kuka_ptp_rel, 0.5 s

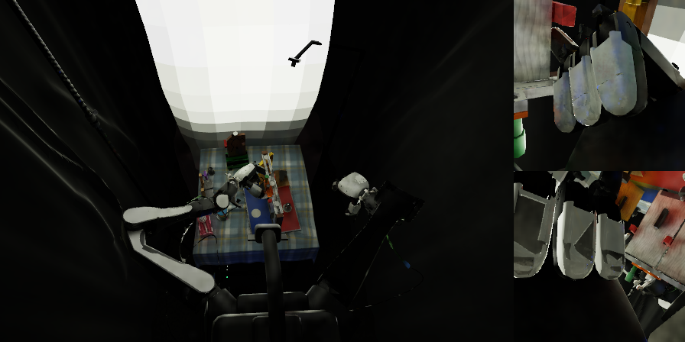R joints -95 -23 50 9 72 -40, 362 -324 124, -6 46 -89, -94 -33 -11, 85, tips 37 131 72, 41 19 87, 26 79 3, 39 82 -12, 57 74 -22. L joints 27 -65 51 121 30 -119, 418 -33 147, -16 -97 -20, 98 -14 -13, 61, tips 20 -116 83, 22 -33 89, 19 -76 14, 35 -76 4, 52 -75 -7. Camera -126 46 1162, 52 -3 -85, -4 -100 1

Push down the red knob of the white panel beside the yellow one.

R: GRIP(88.2)
L: PTP_REL {A1 -0.17, A2 0.22, A3 -0.32, A4 -0.36, A5 0.02, A6 0.37}
L: GRIP(65.8)
